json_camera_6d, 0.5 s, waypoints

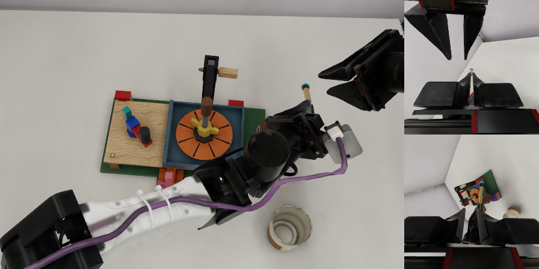R 214 -89 682, -39 -21 90, 52 75 41, 31. L 184 -48 721, 69 -63 36, 53 78 33, 5. Camera 863, 4 -44 -90
{"right": {"position": [0.214, -0.089, 0.682], "rotation": [0.760, -0.623, 0.183, 0.519, 0.752, 0.406], "gripper": 0.031}, "left": {"position": [0.184, -0.048, 0.721], "rotation": [0.488, 0.041, -0.872, 0.531, 0.779, 0.334], "gripper": 0.005}}

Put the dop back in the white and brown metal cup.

{"right": {"position": [0.213, -0.080, 0.692], "rotation": [0.756, -0.611, 0.233, 0.521, 0.778, 0.351], "gripper": 0.032}, "left": {"position": [0.207, 0.004, 0.717], "rotation": [0.465, -0.289, -0.837, 0.523, 0.852, -0.003], "gripper": 0.000}}
